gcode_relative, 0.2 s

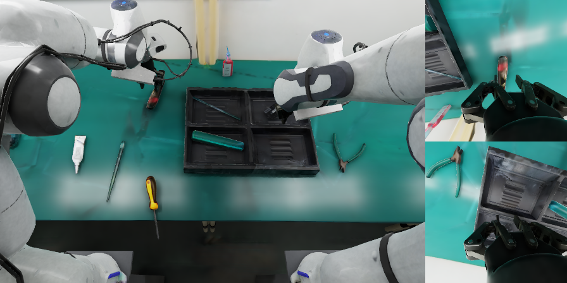R 492 -282 97, -2 -3 -100, -23 97 -3, 44. L 646 226 82, 3 1 -100, 21 98 1, 53. Camera 2 -6 847, 47 -1 -88, 0 -100 1

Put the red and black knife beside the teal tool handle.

T1 G91 G1 X-23.2 Y-50.4 Z-1.5 A0.3 B0.1 C-9.4 S44.5
T2 G91 G1 X1.3 Y-0.7 Z-7.0 A-0.1 B0.0 C0.0 S53.7
